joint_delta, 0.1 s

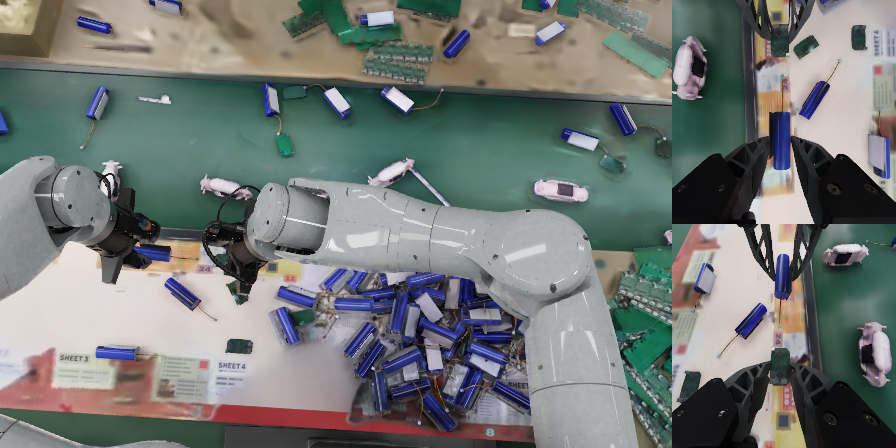R joints -10 -91 -17 -76 72 39 14, 354 231 52, -1 50 -86, 100 -2 -2, 23. L joints 142 21 -110 -94 -28 2 -54, 356 370 61, 0 -20 -98, -100 4 -1, 22. Camera 92 40 1037, 32 2 -95, 6 -100 0

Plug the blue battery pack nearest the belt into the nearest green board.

R509494496508494494510477 L497499504500498497501478
